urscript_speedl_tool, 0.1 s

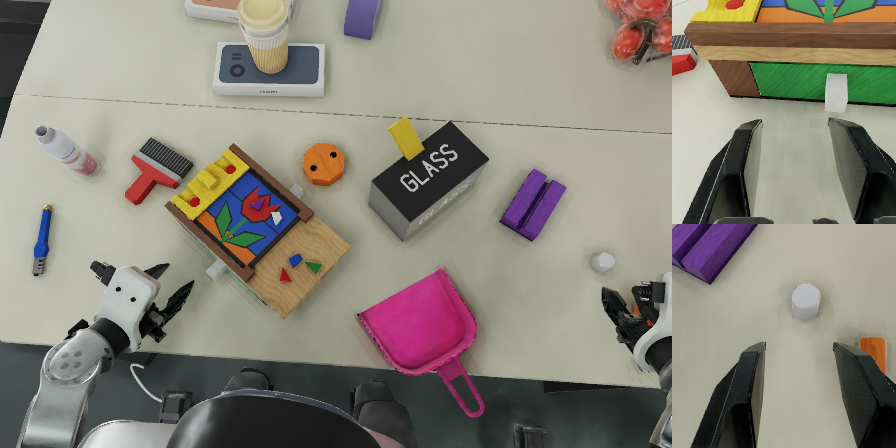R 375 662 146, -1 64 77, 99 8 -6, 36. L -212 665 171, 44 50 75, 83 10 -56, 36. Camera 728, 0 94 35, 100 0 0

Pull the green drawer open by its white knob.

speedl(in_tool([-0.040, 0.099, -0.015, -0.38, -0.58, 0.20]), a=5) # right
rq_move(149) # right
speedl(in_tool([0.022, 0.026, 0.039, -0.28, -0.16, 0.09]), a=5) # left
rq_move(143) # left
